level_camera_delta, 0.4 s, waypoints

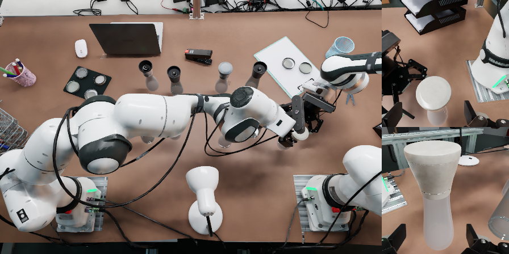R 427 961 291, -49 46 -74, -83 1 56, 89. L 372 832 261, 70 71 -6, -9 -1 -100, 89. Camera 1044, -2 95 32, 100 2 0

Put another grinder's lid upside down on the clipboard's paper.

R480515469500501501499 L534525501500500498500
